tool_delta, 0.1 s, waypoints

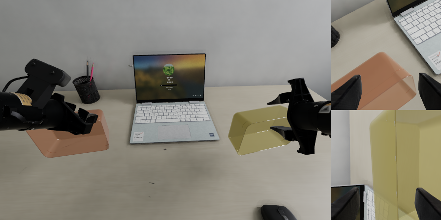R 294 263 286, -2 66 75, 10 75 -66, 59. L -213 237 273, 18 65 74, 91 18 -38, 63. Camera 392, -1 64 77, 100 1 0

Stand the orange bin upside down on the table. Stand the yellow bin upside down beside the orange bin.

R503492497495499499503 L509499497499497483501
